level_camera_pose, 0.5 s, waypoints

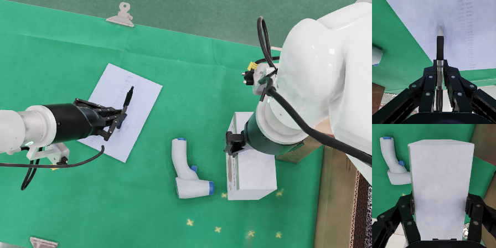R 123 686 164, 0 100 4, 100 0 1, 64. L -152 836 284, 44 82 36, -71 8 70, 10. Camera 895, 0 95 30, 100 0 0
R531671291500600504600500501064 L462709321544582536429508570010

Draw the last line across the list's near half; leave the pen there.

R531671291500600504600500501022 L466705318544583535424514564000
